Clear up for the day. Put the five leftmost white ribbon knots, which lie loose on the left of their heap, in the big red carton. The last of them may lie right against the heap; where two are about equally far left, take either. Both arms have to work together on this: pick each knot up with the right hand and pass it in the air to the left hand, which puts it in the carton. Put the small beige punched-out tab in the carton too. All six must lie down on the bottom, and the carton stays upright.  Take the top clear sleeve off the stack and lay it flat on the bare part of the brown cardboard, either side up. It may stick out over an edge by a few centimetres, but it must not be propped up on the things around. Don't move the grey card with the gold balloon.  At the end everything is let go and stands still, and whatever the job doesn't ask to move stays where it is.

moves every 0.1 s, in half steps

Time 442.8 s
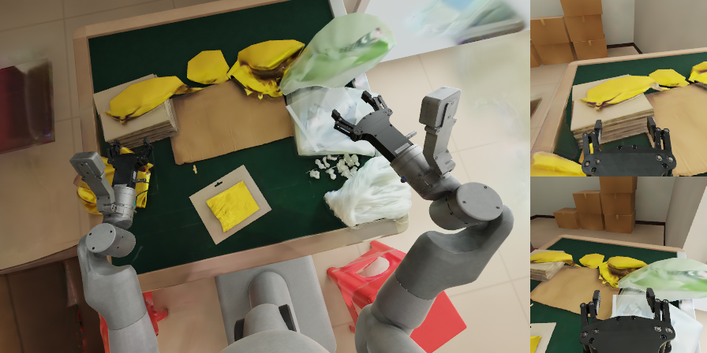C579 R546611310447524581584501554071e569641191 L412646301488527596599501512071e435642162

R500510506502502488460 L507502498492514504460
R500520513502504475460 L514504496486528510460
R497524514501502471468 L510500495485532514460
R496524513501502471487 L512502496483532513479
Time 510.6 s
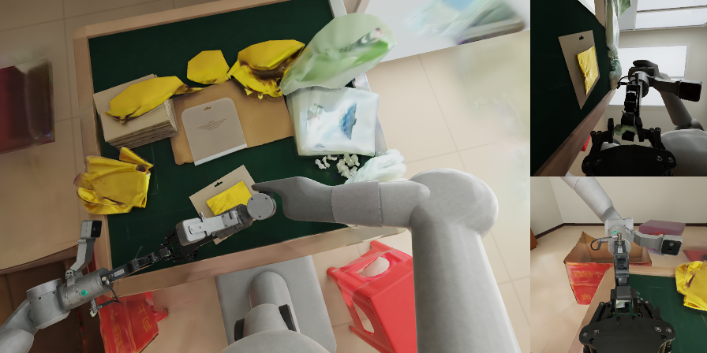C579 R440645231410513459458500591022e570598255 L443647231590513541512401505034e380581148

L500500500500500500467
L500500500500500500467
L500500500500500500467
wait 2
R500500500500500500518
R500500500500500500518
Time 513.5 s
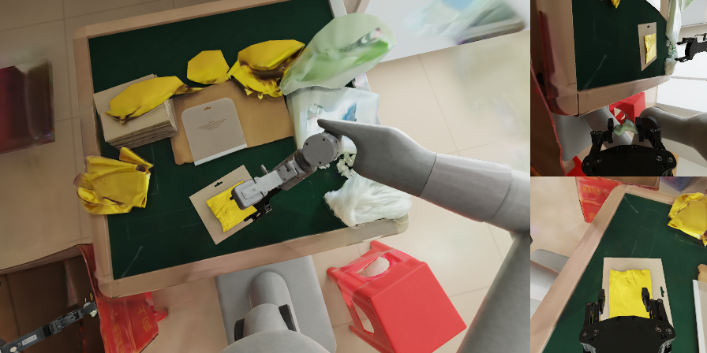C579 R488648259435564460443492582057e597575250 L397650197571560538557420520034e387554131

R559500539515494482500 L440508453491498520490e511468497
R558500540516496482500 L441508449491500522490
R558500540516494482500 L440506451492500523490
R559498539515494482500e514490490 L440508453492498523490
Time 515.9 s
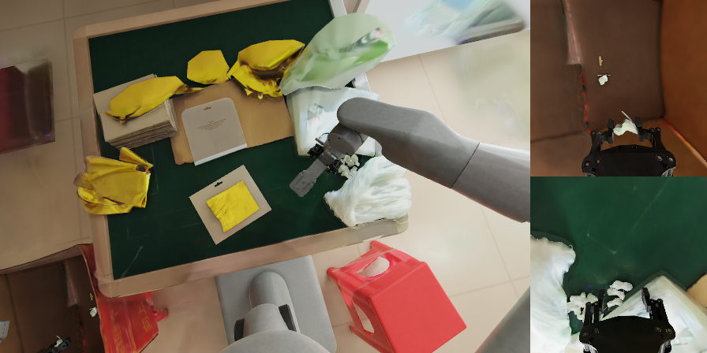C579 R544667292500600500423500564057e600564247 L347697157501599513593494535034e383562136

Re492482504 L491572482494500511490
R499496502 L493572483492500510490
L492572485492500510490
L492572485492500510490
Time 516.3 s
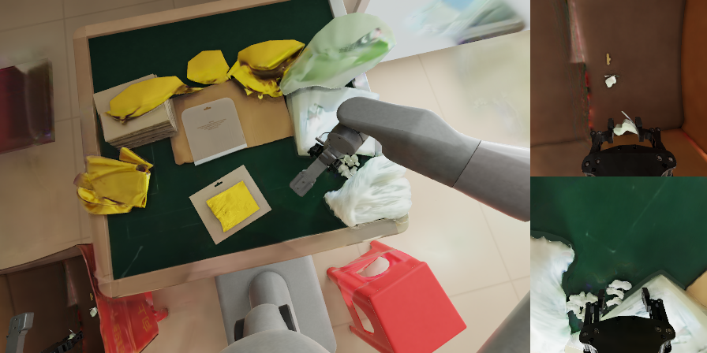C579 R543667292500600501423500564057e599562248 L345711155493599509593503535034e381573141

L491572482492500512490
L491572482492500512490
L493572483492500510490
L490570484494502511490
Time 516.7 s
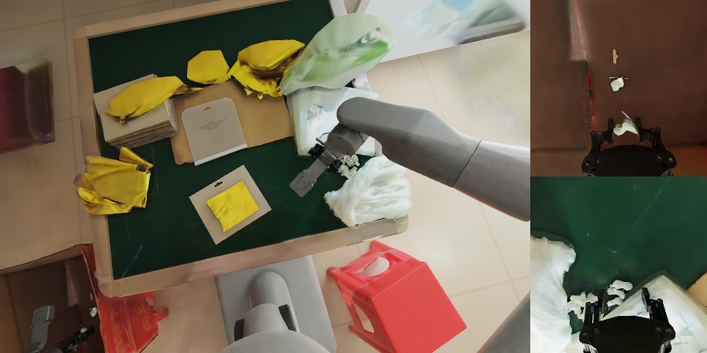C579 R544667292500600500423500564057e599562248 L343724153486599506593511536034e381584146

L490570484494502511490
L491570482492500510490
L493568483492500510490
L492554485494502511490
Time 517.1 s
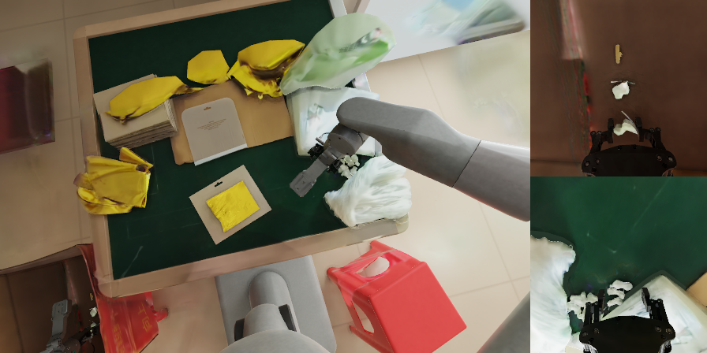C579 R544667292500600500423500564057e599562248 L341737152479598502592519535034e385599151

L494544487495502509490
L495522490497500503525
L499508496497500501525
L495498496499500502522
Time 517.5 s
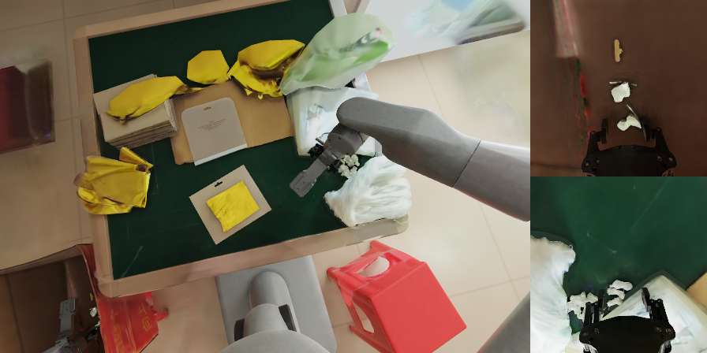C579 R544667292500600500423500564057e599562248 L341743150475597500591523534052e388606152

L499500497500500500506
hold
L497498497
hold
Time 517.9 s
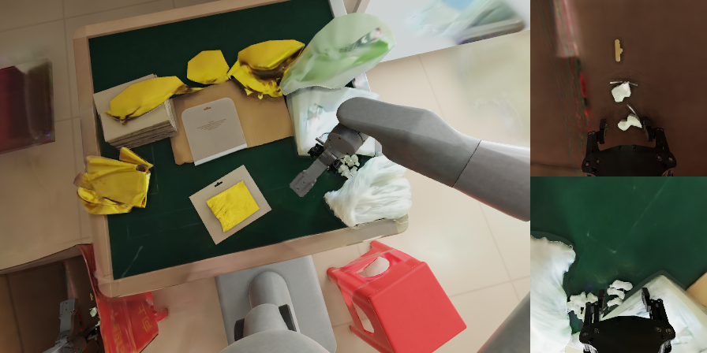C579 R543667292500600500423500564057e599562248 L340743150475597500591523534057e388606152

L500478500
L500456500
L496464501
L501470504
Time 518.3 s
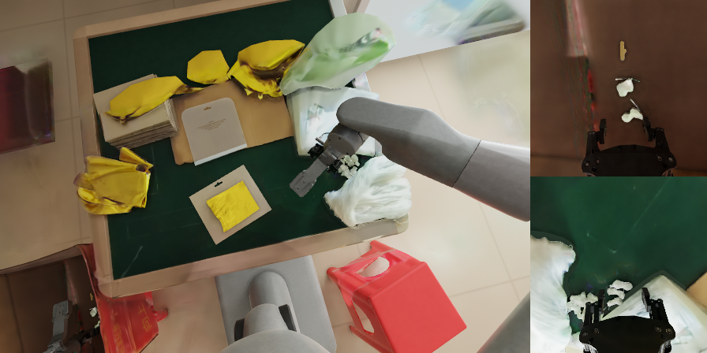C579 R543667292500600500423500564057e599562248 L340737150475597500591523534057e384598150

L508470507501500496500
L502468507502500494500e492466480
L502474507
L503480505
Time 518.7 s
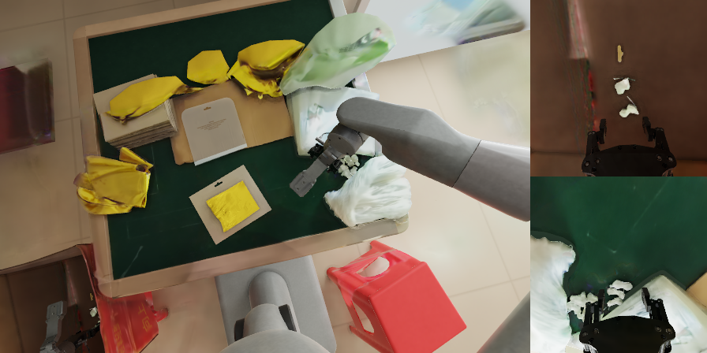C579 R543667292500600500423500564057e599562248 L341731152478598501592520534057e383592148

L504484501501500498500
L501486504
L501486504503500499500
L503486505
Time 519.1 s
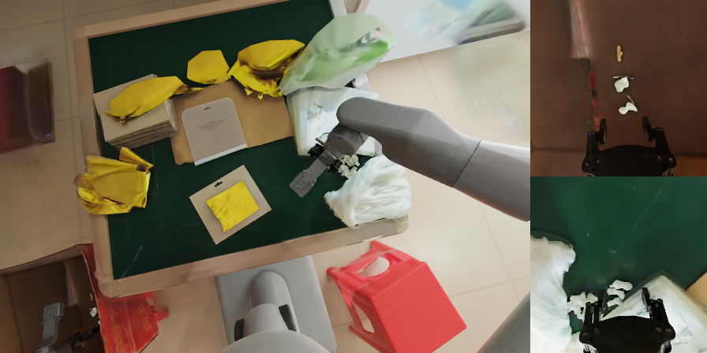C579 R543667292500600500423500564057e599562248 L342729152479598502592519535057e382589147

L503486505501500498500
L499492504
L499496504
hold
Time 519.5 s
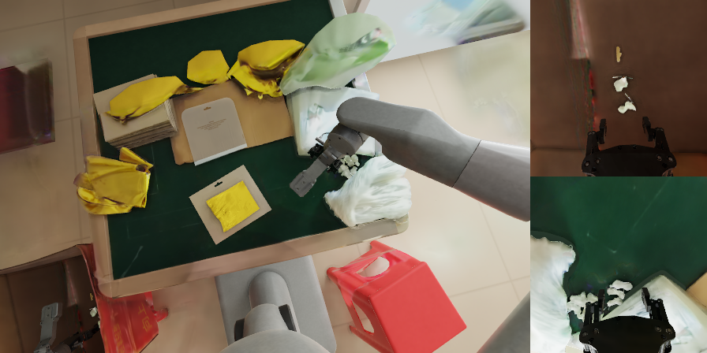C579 R543667292500600500423500564057e599562248 L342727152480598502592518535057e382588146

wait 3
R502504501509506492506
R503510499518510483506
R502512494522510478493
R500512494522510478490
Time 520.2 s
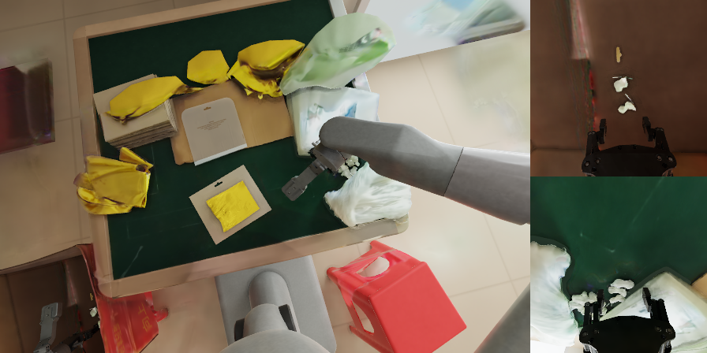C579 R544668293513598513428500569056e596561250 L342727153480598502592518535057e382588146

R500512494513506485493
R500514494504502493500
R503512497
R501512498
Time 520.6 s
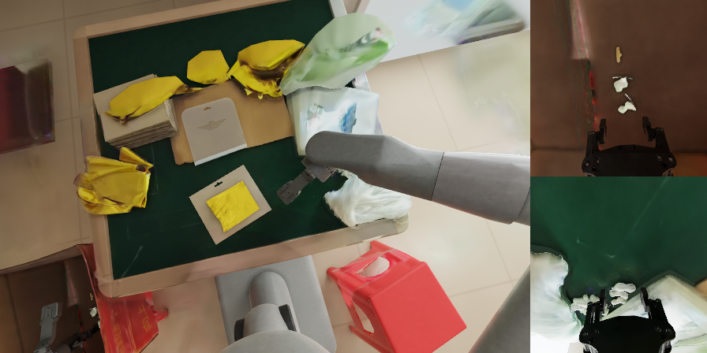C579 R544671292518597517429500571053e593562252 L342727153480598502592518535057e382588146

R502514501
R502512501
R503512499
R502512501
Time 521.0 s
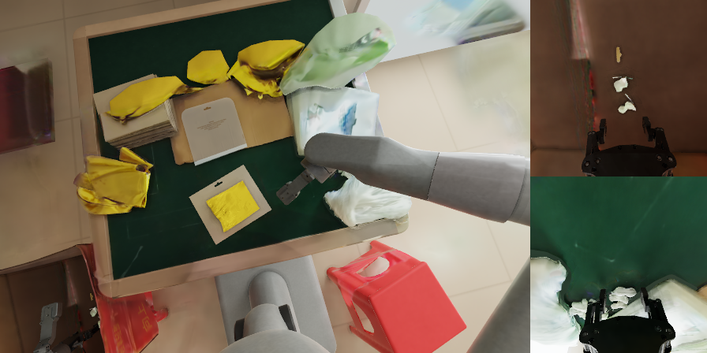C579 R544673292518597517429500571053e593563252 L342727153480598502592518535057e382588146

R504512501
R504512501
R503512499
R503512499
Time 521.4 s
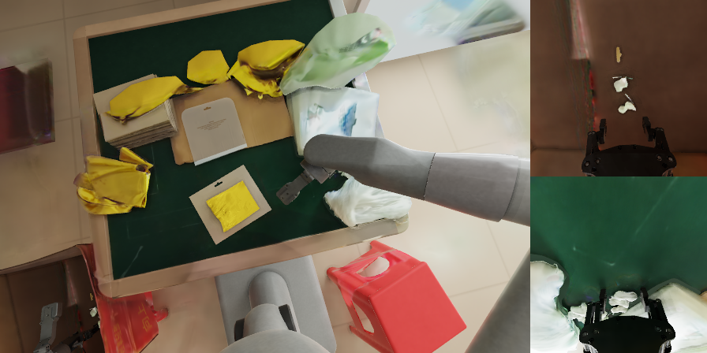C579 R544675292518597517429500571053e592564252 L342727153480598502592518535057e382588146

R502512501e503516499
R502512501e503518499
R503514499
R500500500
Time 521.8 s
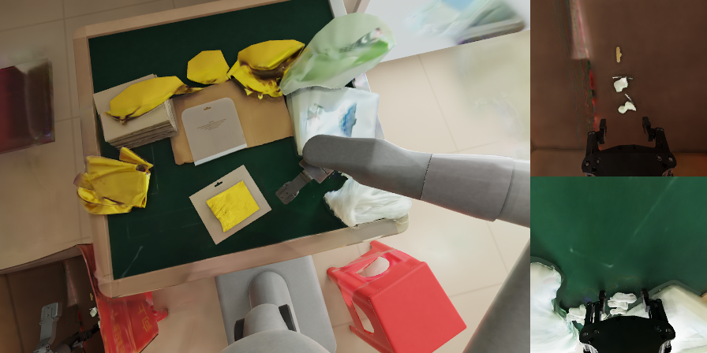C579 R544675292518597517430500571054e592566252 L342727153480598502592518535057e382588146

hold
hold
hold
R503500499500500500460 L504480506501500496500
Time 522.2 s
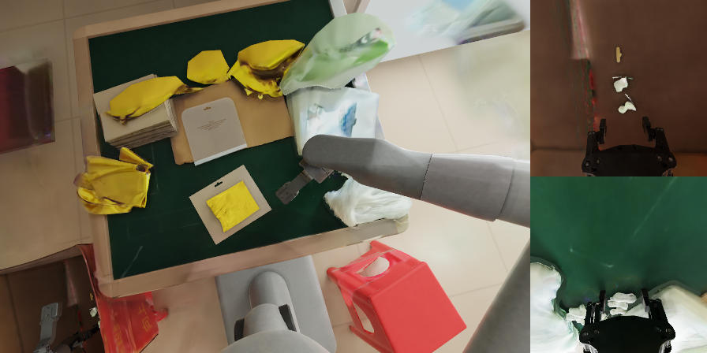C579 R544675292518597517429501571047e592566252 L343727153480598502592518535057e382586146

R500498500500500500460 L508458513503500492500
R500498500500500500460 L510440520505500491500
R502498501500500500469 L513434525508500490500
R502498501500500500469 L511438523506500489500
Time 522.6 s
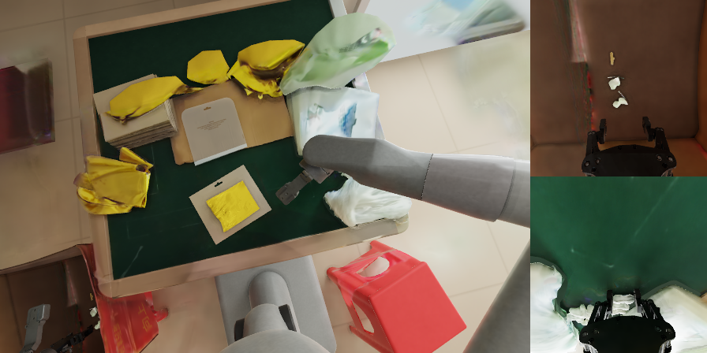C579 R544675292518597517429501571032e592566252 L345717156486599505593512535057e381577143

R502498501500500500469 L512436521506500489500
L515434524506500489500
L511434523506498489500
R500494500 L513434525508500490500
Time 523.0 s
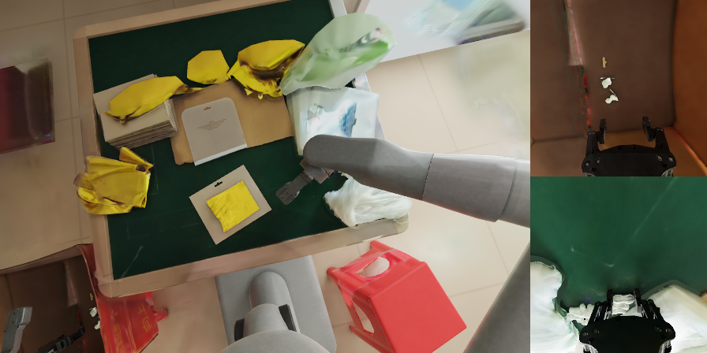C579 R544675292518597517429500571032e593565252 L348702160495600508594502535057e382566138

R500490500 L513432523508500490500
R499488502 L513434523506500489500
R499480502 L511434523506500489500
R500472500 L513432525506500489500
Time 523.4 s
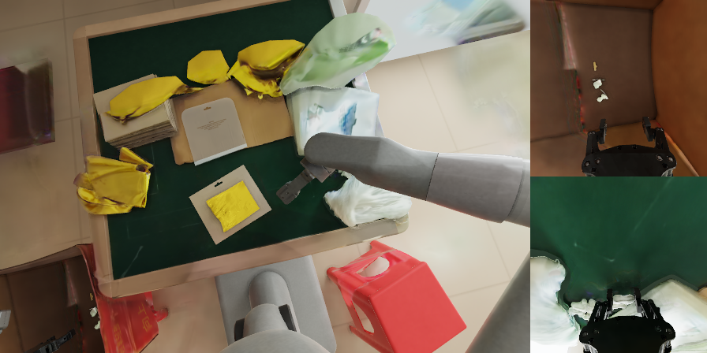C579 R544672292518597517429501571032e593564252 L351689165503599512593493535057e385556134

R497468501 L511434523506500489500
R496458501 L514422528508500488500
R496446499 L517408531509500486500
R492448497 L513412530506500487500e521452492
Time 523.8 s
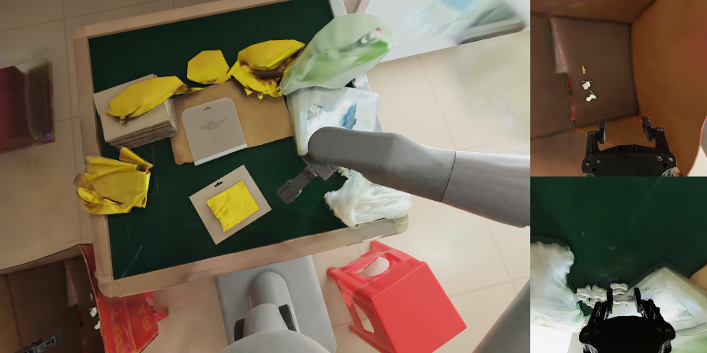C579 R544665292518597517429501571032e595561250 L354675169512598516592483535057e389549131

R490460499 L511430523506500489500e516464497
R491470497e494472498 L512448515505500491500
R494478498e492474499 L507462511502500494500
R493482502 L507470511502500494500
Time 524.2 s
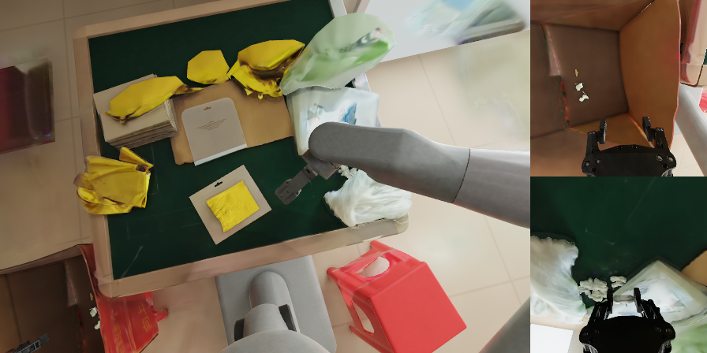C579 R542658291518597517429501571032e595556249 L356662173518596519591476534057e391543130

R492488497 L507474511
R493490496 L504478506501500496500
R493490496 L504482506
R492492497 L503486503501500498500
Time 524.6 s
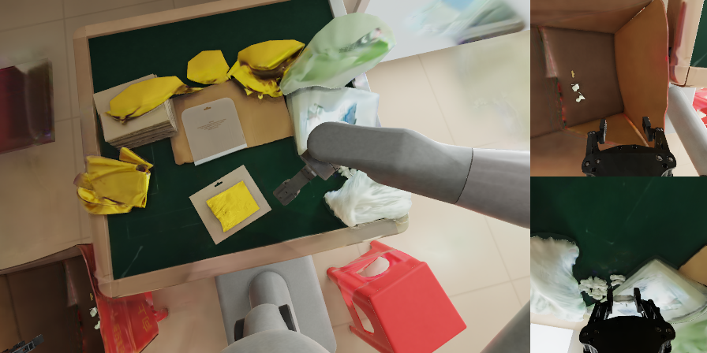C579 R542656290518597517429501571032e595555249 L357658175520596520590474534057e393542129

R494494498e491486503 L503486503501500496500
R494494498e491484503 L503488503e504504489
R496492501 L501488503e504504487
R494494498 L502488507503498499500
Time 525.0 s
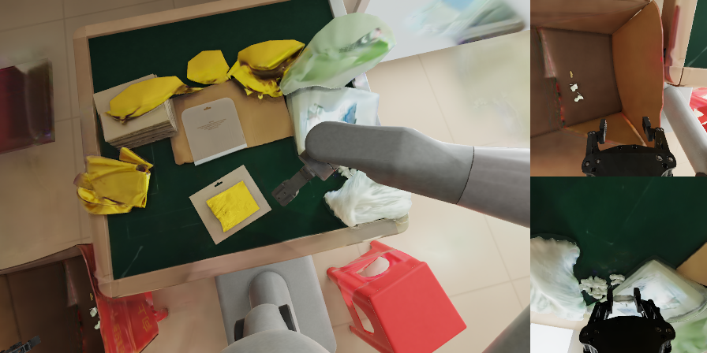C579 R541655290518597517429501571032e594553249 L358656175521595521590472534057e393542128

R496498499 L503494503
hold
hold
hold
R476492484492502510490 L521498513503500491513
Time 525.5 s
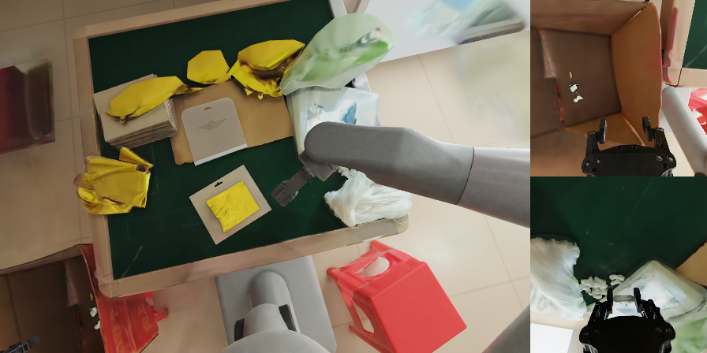C579 R540655289517597516429500571032e594553249 L359655176523595522589471534059e393542128

R456484467487504521490 L540496526506500483513
R447480461483506526490 L547496535507502479509
R444482460482506528490 L549494535507502479500
R441484463482506528490 L549496535507500479500
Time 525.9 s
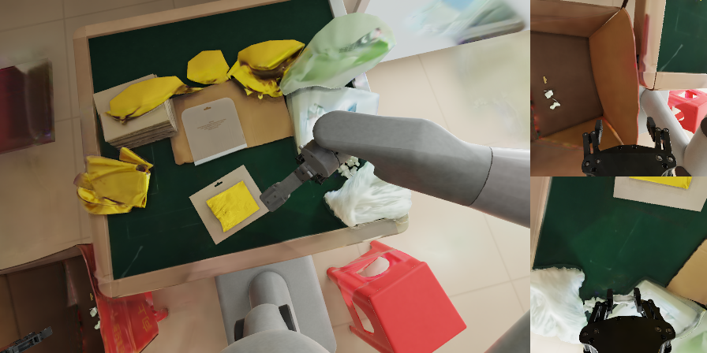C579 R529651281499600503433497574032e597555248 L368654182536590526585457532070e392544129

R441486461482506528490 L550496533508500477500
R441488461482504530490 L552496534508502477500
R441488461482504530490 L550496533507502479500
R441492463480506527490e504514499 L551494536507502479500
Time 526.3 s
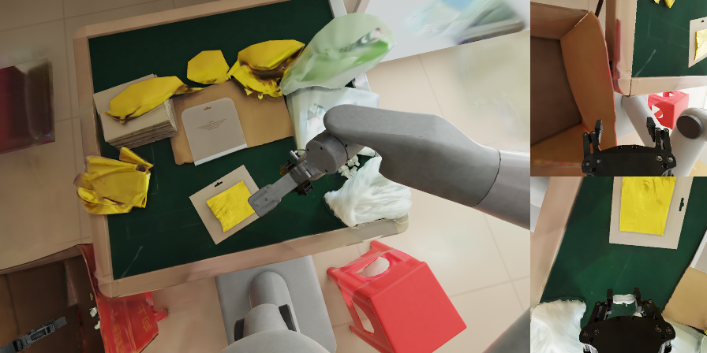C579 R516648272479597490436494577032e600558247 L378652189549582530577443529070e390547130

R441494463480506527490 L551494536508500477500e489526501
R440496465482506528490 L551494536509500478500e489528501
R440496465482506528490 L551496536509500480500
R440498465480506527490 L552496534507502479500
